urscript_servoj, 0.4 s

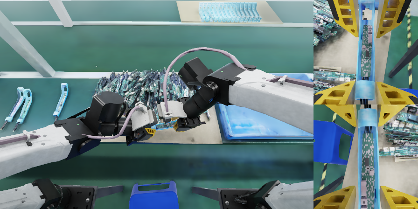R joints 35 97 69 -51 -24 -65, 239 -61 103, -10 43 -90, 98 22 -1, 24. L joints -39 83 33 9 30 22, 222 21 99, 19 -80 -57, -97 -24 1, 20. Camera 57 -1 559, 49 1 -87, 2 -100 -1
servoj([0.6029, 1.6998, 1.2015, -0.8978, -0.4223, -1.1432]) # right
rq_move(189) # right
servoj([-0.6889, 1.4420, 0.5698, 0.1605, 0.5308, 0.3836]) # left
rq_move(200) # left

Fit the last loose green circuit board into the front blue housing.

servoj([0.6027, 1.6846, 1.2619, -0.9216, -0.4253, -1.1430]) # right
rq_move(194) # right
rq_move(233) # left
